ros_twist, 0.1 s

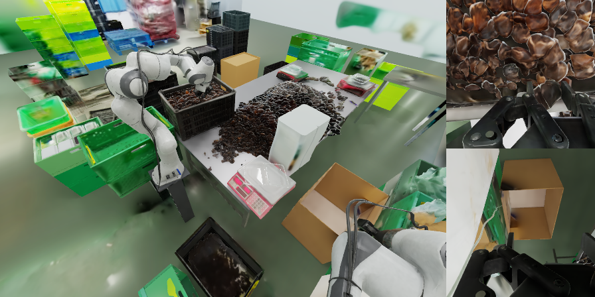R 345 -440 399, 48 2 -88, 0 100 2, 87. L 423 749 335, 7 46 -89, 99 -15 0, 41. Camera -131 -254 994, 40 54 -74, 80 -60 0

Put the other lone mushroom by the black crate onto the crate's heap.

right_twist: {linear: {x: 0.000, y: 0.000, z: 0.000}, angular: {x: 0.00, y: 0.00, z: 0.00}}
right_gripper: {position: 0.087}
left_twist: {linear: {x: -0.002, y: 0.071, z: -0.102}, angular: {x: 0.02, y: -0.03, z: 0.00}}
left_gripper: {position: 0.041}
